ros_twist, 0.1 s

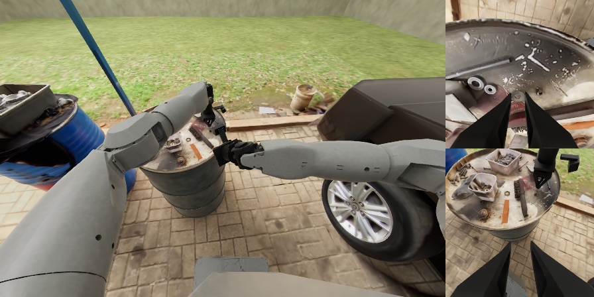R 521 75 128, 62 38 -69, 53 -85 1, 34. L 803 149 26, 1 -1 -100, -95 -31 -1, 24. Base. Head 0 51. Camera 159 60 597, 62 1 -78, 1 -100 0

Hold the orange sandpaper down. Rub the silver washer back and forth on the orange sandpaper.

right_twist: {linear: {x: -0.008, y: -0.025, z: 0.019}, angular: {x: 0.00, y: 0.00, z: 0.00}}
right_gripper: {position: 0.036}
left_twist: {linear: {x: -0.003, y: 0.000, z: -0.017}, angular: {x: 0.00, y: 0.00, z: 0.00}}
left_gripper: {position: 0.000}
cmd_vel: {linear: {x: 0.000, y: 0.000}, angular: {z: 0.00}}
head: {pan: 0.00, tilt: 0.00}
